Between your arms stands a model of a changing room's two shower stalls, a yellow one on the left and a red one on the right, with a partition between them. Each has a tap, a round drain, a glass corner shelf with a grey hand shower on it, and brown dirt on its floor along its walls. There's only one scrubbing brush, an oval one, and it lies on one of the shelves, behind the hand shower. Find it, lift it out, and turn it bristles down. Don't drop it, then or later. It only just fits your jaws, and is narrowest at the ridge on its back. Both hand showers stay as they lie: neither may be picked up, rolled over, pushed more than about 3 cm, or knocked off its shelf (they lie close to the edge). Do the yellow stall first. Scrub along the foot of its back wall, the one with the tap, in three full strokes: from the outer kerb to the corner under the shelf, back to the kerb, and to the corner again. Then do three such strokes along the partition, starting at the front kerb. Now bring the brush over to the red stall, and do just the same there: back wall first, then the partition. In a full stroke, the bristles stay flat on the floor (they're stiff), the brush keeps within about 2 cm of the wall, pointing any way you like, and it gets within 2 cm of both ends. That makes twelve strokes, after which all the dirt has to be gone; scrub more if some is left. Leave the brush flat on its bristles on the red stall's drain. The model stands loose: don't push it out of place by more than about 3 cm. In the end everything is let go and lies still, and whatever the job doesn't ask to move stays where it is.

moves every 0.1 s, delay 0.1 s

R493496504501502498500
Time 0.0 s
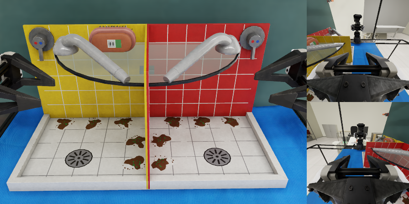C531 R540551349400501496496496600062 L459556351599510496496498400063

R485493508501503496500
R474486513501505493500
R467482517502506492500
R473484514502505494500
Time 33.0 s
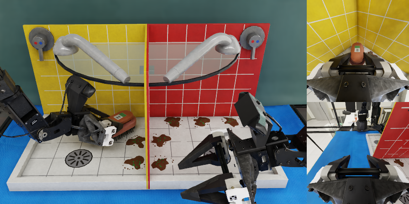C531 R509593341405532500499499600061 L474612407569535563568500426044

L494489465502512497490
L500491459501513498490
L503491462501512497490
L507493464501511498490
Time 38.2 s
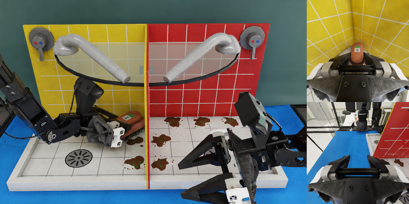C531 R509593341405532500499499600061 L482613406571534562565500424044

L495503463499510501490
L496502469499508501490
L495503467499509502490
L494503463500510502490
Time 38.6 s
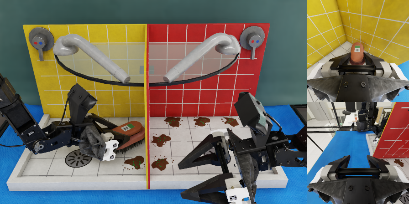C531 R509593341405532500499499600061 L482613396577534554558500418044

L495502469500508501490
L495503467500508501490
L494503464499509501490
L494503470499508501490
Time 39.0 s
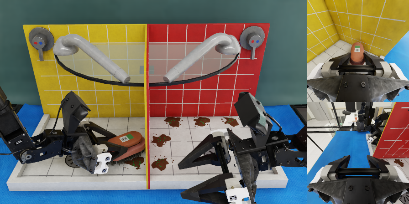C531 R509593341405532500499499600061 L482613386582533547550500413044

L494504475499507502490
L494502480500506501490
L494502493500502501490
L494502505500498501490
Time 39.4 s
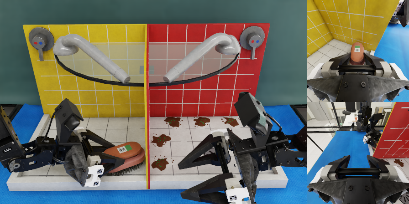C531 R509593341405532500499499600061 L481613376586534540542500409044

L494502524499493502490
L495502537500490501490
L496501544500488501490
L498502545500488501490
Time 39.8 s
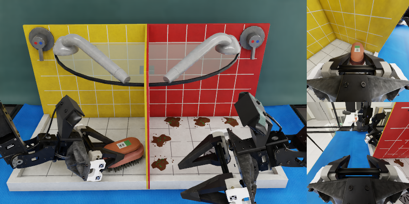C531 R509593341405532500499499600061 L480612385582533547550499413044

L499504542500489502490
L499505543500489502490
L498505543500489502490
L498504543500489502490
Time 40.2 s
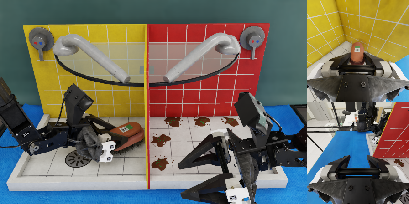C531 R509593341405532500499499600061 L481612399575533557560499420044

L498504544500489502490
L499504544499489502490
L499504537499490501490
L498504530500492501490
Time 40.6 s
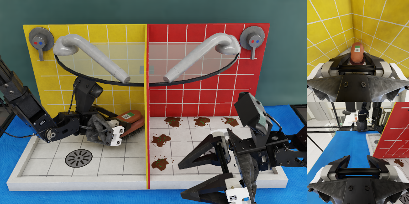C531 R509593341405532500499499600061 L481612413568534566570499428044

L495498514500496502490
L492492503
L490491489500501501490
L488494477500503500490
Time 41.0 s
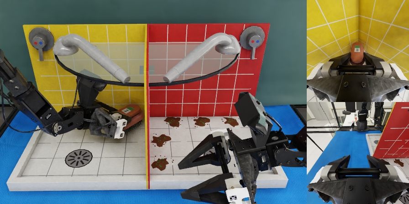C531 R509593341405532500499499600061 L480610415565534568572500431044

L488497465500506501490
L489495459500507501490
L490494459500507500490
L490493459500507501490
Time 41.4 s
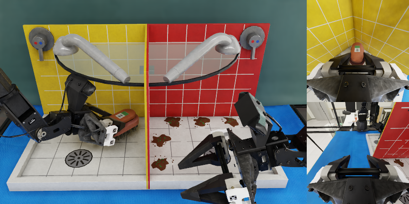C531 R509593341405532500499499600061 L477608402570534563567500426044

L490493459500508501490
L491493461500508501490
L492494461500508501490
L492495460500508502490
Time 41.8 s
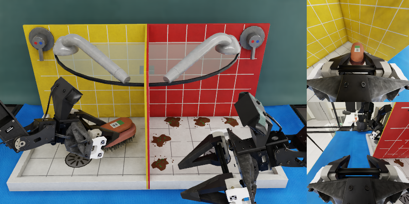C531 R509593341405532500499499600061 L476605388576533556560499420044

L492495460500509502490
L493497460500509502490
L493499460500509502490
L493500461501509502490
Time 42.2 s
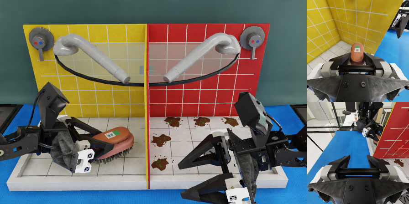C531 R509593341405532500499499600061 L475602373582533547551498414044

L495501460501512502490
L498501460501514502490
L499503466501513502490
L503504467501516503490
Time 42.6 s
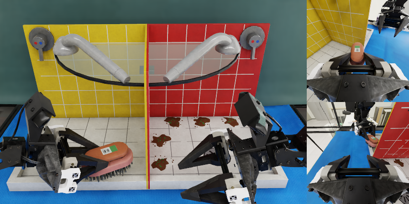C531 R509593341405532500499499600061 L475600359588533535538498407044

L505506468501519503490
L511505468501521502490
L515507470501522502490
L523507479501517502490
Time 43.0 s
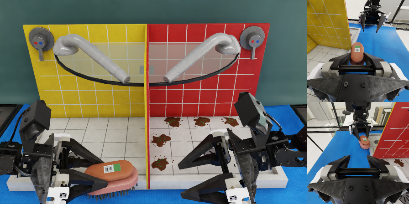C531 R509593341405532500499499600061 L479601346594533512513499401044

L527506487501512502490
L527505491501508501490
L523505493501506502490
L517504496501504501490
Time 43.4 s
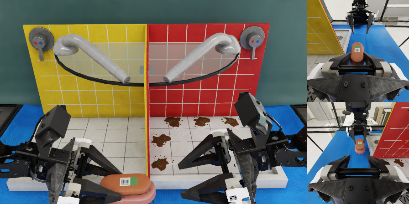C531 R509593341405532500499499600061 L488601341594534501501500400044

L514504500
L513504502
L511504503
L510503503500500502490
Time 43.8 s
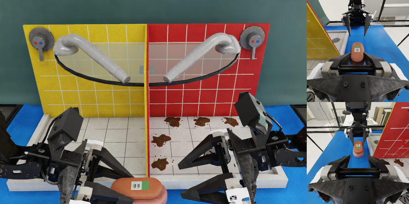C531 R509593341405532500499499600061 L492601340594533499498501400044

L510503503
L510504505
L510504504
L507504504
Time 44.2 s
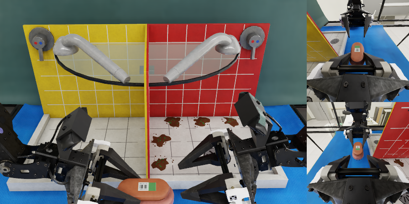C531 R509593341405532500499499600061 L495601340594534498497501400044

L504503504
L502504505
L501504505
L501504505
L501503505
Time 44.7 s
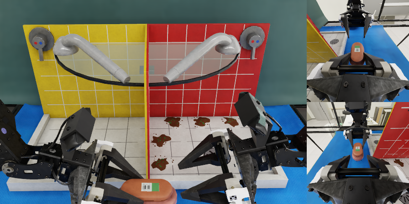C531 R509593341405532500499499600061 L496602339594534498497501400044

L501502504
L501501503
hold
hold
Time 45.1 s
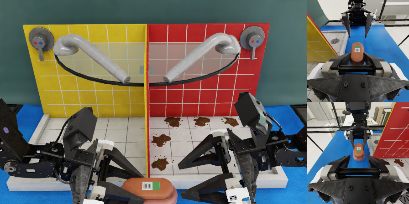C531 R509593341405532500499499600061 L496602341594535499498501400044

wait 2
R496503500
R492503500
R487505500500500501500
R483505501
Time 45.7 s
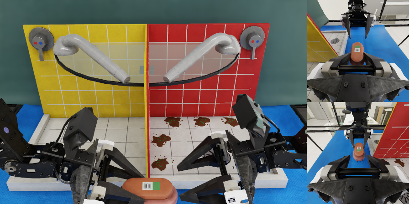C531 R508595341406533499499499600061 L496602341594535499498501400044

R480506501500500502500
R480505500
R482505500499499502500
R485503501
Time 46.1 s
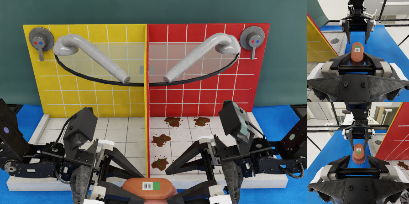C531 R502597341405532499499499600061 L496602341594535499498501400044

R487502501
R489502500
R491500500
R491500500
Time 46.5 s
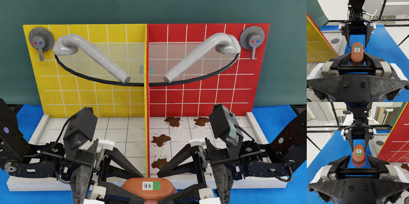C531 R499599341405532498498499600061 L496602341594535499498501400044

R490500501
R490500500
R493499500
R495498500
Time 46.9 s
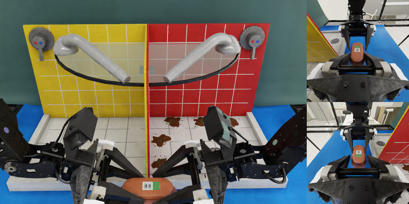C531 R497600341405532498498499600061 L496602341594535499498501400044

R496497500
R497498500
R497498500
R497498500
R498498501
R498498501
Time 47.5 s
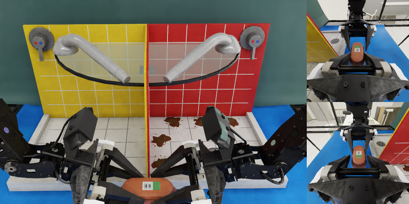C531 R497600341405531498498500600061 L496602341594535499498501400044

hold
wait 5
R501501499
R502502500
R502502500500500500460
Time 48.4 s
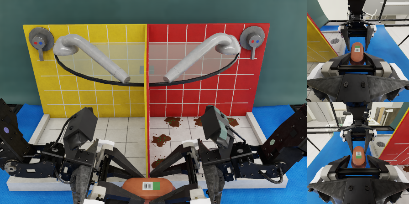C531 R496599341405530498498500600061 L496602341594535499498501400044

R502502500500500500460
R502502499500499500460
R502502499500499500460
R502503499500500499460
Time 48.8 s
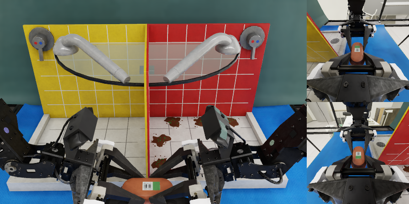C531 R496599342405530498498500600045 L496602341594535499498501400044

R502502499500500499460
R502502500
R502502500
R502502500
R502502500
R501501500
R501501500
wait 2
L500500500500500500519
L500500500500500500519
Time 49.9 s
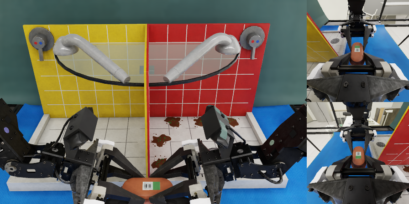C531 R496599342405530498498500600044 L496602341594535499498501400045

L500500500500500500517
R498496499
R498496499
R497496499
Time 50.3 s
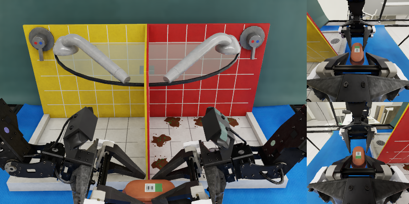C531 R497601342405532499499500600044 L496602341594535499498501400062

R498497499
R504497500 L493496499
R509497500 L487491500
R521496504500502501490 L478486499
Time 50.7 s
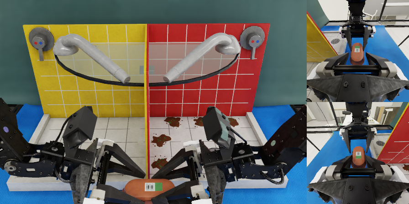C531 R498600342405531499499500600044 L495600341594534499499500400062

R530494508500505502490 L473483498
R533494515500508502490 L469478496
R532495522500511502490 L467476495
R528497523500512502490 L469478496
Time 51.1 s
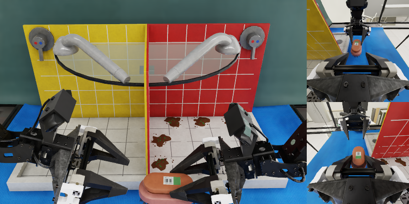C531 R508599347405529507507500600044 L486591342594533500500501400062

R527498528500514502490 L477486496
R526498531500515501490 L483493496
R521498528500514501490 L488498497
R521499530501515501490 L492501497
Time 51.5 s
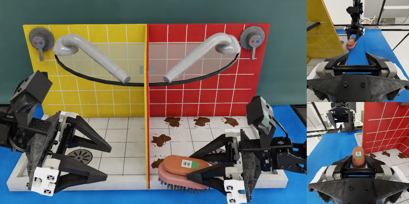C531 R517597356406527523524501597044 L481585342594533500500500400062

R522499535501517501490 L494505496
R519500528501513500490 L496506496
R519499530501515500490 L497506496
R522500535502518499490 L497506496
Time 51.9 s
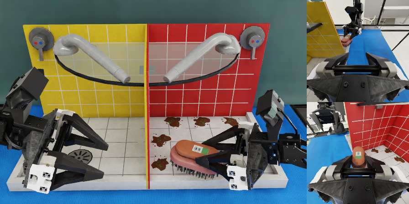C531 R523597365411526538540500592044 L480585342594533500500500400062

R519501530501515499490 L497507496
R520501531500515499490 L498505497
R523501535501518499490 L499504498
R518501528501514499490 L499503499
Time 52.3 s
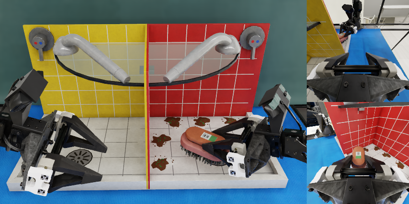C531 R529596376420525555557500582044 L480586341594534499499500400062

R520501529500515499490 L499502500
R523501533500518499490
R519502526500514499490
R521503527500515499490
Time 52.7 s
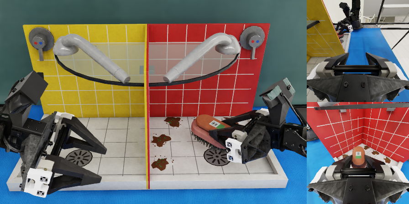C531 R535595385431525568570500571044 L479586341594535499499500400062

R524503530499517499490
R519503524500514499490
R521505526499515499490
R523506529499517499490
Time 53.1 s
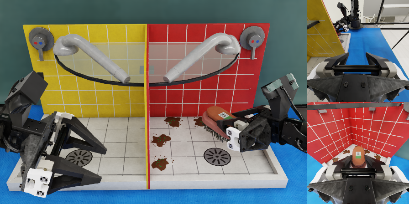C531 R542596393443526578581501558044 L479586341594535499499501400062

R519507525499514498490
R518510525499513498490
R516512523499511499490
R517513524499511499490
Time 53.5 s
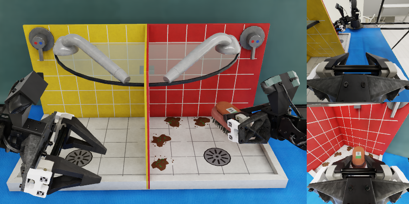C531 R548598401457527586589501545044 L479586341594535499499501400062

R514511522499509499490
R509508514500506499490
R506509510500503499490
R505510508
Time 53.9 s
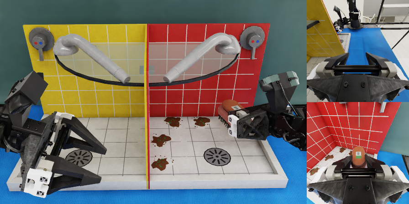C531 R552601406464528589593501537044 L479586341594535499499501400062

R505511509499502499490
R506510508
R506510507
R505510507
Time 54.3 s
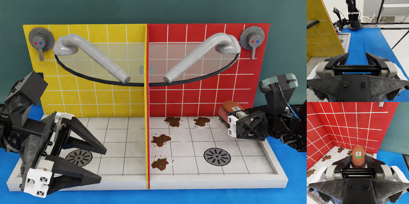C531 R553603408465528589593502536044 L479586341594535499499501400062

R506510507499501499490
R507509506
R505507504
R505506502
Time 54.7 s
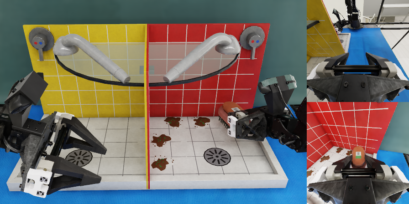C531 R554604410465528589593503535044 L479586341594535499499501400062

R504505501
R504505501
R504504501
R504503501
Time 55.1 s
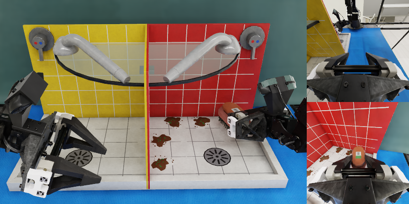C531 R554605410466529589594502535044 L479586341594535499499501400062

R503502501
R502502501
hold
hold
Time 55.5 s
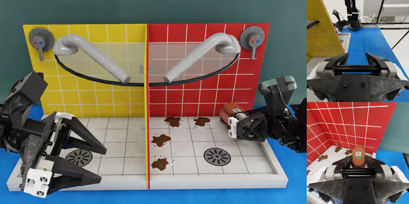C531 R555605411466529589594501535044 L479586341594535499499501400062

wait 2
R507508505500501499490
R514516509499502498490
R512516509
R507511506
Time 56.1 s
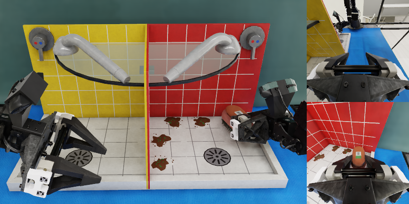C531 R558609413468530590594501533044 L479586341594535499499501400062

R496505502501498500490
R490502500500497499490
R481501500499495499490
R472500500499493499490
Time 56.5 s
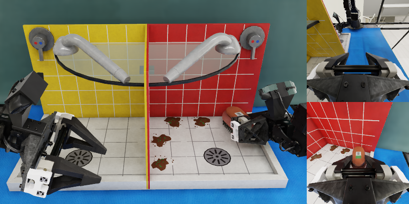C531 R556610414466529589594500535045 L479586341594535499499501400062

R467500499499491500490
R466500499499491500490
R465499500500491500490
R465500500500491500490
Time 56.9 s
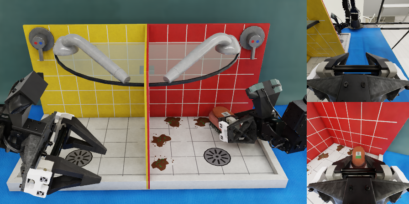C531 R547610414459530586590500543045 L479586341594535499499501400062

R464499500500491500490
R464499500500491500490
R463499500500491500490
R464499500500492500490
